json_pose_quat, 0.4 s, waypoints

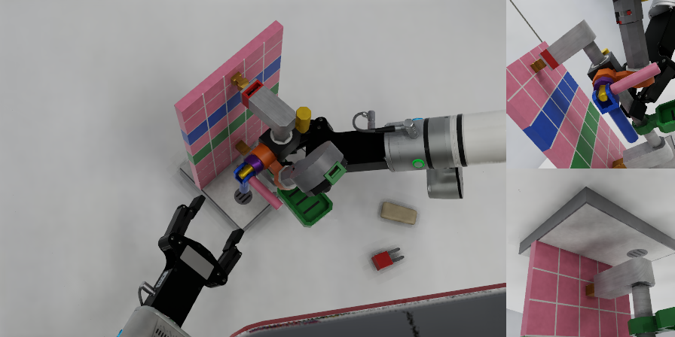R 369 -21 135, 21 88 -42, -97 23 0, 16. L 302 70 126, 80 -53 -28, -59 -62 -52, 58. Camera 100 55 831, 35 -6 -93, -16 -99 0
{"right": {"position": [0.369, -0.021, 0.135], "rotation": [0.422, -0.522, 0.661, 0.335], "gripper": 0.016}, "left": {"position": [0.302, 0.070, 0.126], "rotation": [0.005, 0.669, -0.439, 0.600], "gripper": 0.058}}

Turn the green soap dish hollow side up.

{"right": {"position": [0.372, -0.020, 0.136], "rotation": [0.423, -0.521, 0.661, 0.336], "gripper": 0.000}, "left": {"gripper": 0.059}}
